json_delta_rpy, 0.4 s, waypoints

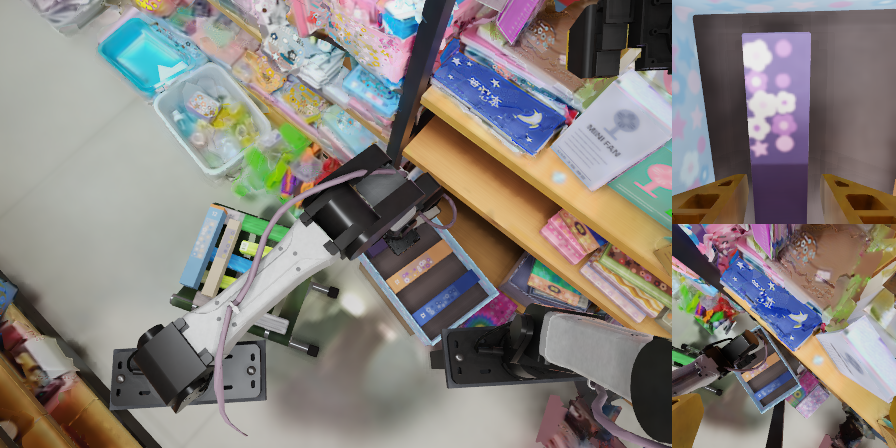R 273 -279 308, 45 -2 -89, -2 -100 1, 94. L 271 -122 -319, 10 -15 -98, -85 -53 0, 36. Camera -2 27 704, 28 -2 -96, -6 -100 0

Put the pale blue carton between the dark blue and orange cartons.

{"right": {"position": {"x": 0.0, "y": 0.1, "z": 0.2}, "rotation": {"roll": 0.0, "pitch": -0.1, "yaw": 0.0}}, "left": {"position": {"x": 9.8, "y": -11.7, "z": 28.2}, "rotation": {"roll": -1.8, "pitch": -1.5, "yaw": 0.0}, "grip": 0.35}}
